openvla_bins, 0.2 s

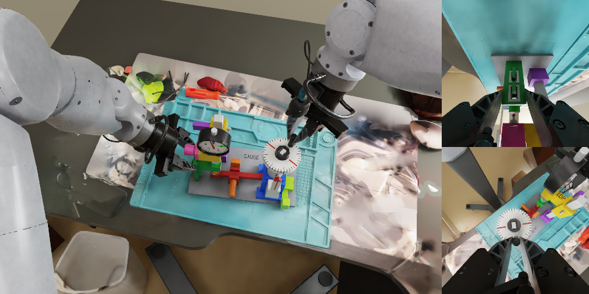R 141 -18 680, -28 63 73, -60 -70 37, 12. L -52 31 780, 63 44 64, 13 -87 47, 36. Camera 790, 0 -48 -88

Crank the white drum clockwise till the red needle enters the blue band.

129 131 127 128 128 128 0 128 128 128 128 128 128 0
